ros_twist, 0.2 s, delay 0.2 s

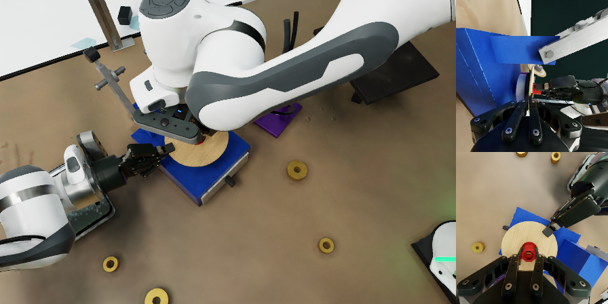R 485 -74 156, 0 0 -100, 70 71 -1, 33. L 484 -6 132, 2 -100 -3, 1 -3 100, 5. Camera 136 4 788, 39 -18 -90, -42 -91 0

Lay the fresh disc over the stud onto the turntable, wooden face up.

right_twist: {linear: {x: 0.001, y: 0.000, z: 0.002}, angular: {x: 0.00, y: 0.00, z: -0.71}}
right_gripper: {position: 0.000}
left_twist: {linear: {x: 0.000, y: 0.000, z: 0.000}, angular: {x: 0.00, y: 0.00, z: 0.00}}
left_gripper: {position: 0.000}
